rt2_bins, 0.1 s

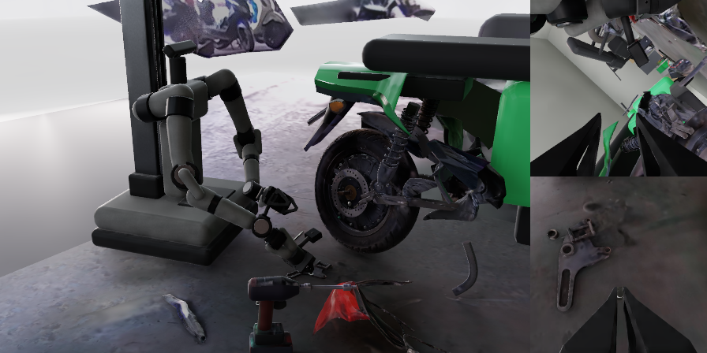R 537 -171 76, 35 58 -73, 83 -56 -5, 7. L 443 -94 257, 82 -57 9, 49 60 -63, 39. Camera 927 -1647 956, -33 88 -34, 94 35 0

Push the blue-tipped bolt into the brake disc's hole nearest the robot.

0 129 130 136 128 132 128 255 127 128 127 128 128 128 142
